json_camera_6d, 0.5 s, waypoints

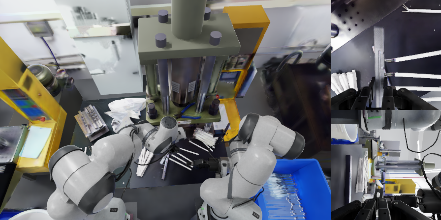R 133 312 1152, -100 -2 2, 0 -52 -85, 3. L 18 238 1184, 1 53 85, 88 41 -26, 17. Camera 1327, -2 -53 -85
{"right": {"position": [0.133, 0.312, 1.152], "rotation": [-0.028, 0.855, -0.518, -0.004, -0.519, -0.855], "gripper": 0.003}, "left": {"position": [0.018, 0.238, 1.184], "rotation": [0.483, -0.747, 0.457, 0.876, 0.406, -0.262], "gripper": 0.017}}

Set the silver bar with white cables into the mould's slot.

{"right": {"position": [0.132, 0.312, 1.152], "rotation": [-0.028, 0.855, -0.518, -0.002, -0.518, -0.855], "gripper": 0.000}, "left": {"position": [0.018, 0.238, 1.182], "rotation": [0.483, -0.746, 0.459, 0.876, 0.406, -0.261], "gripper": 0.037}}
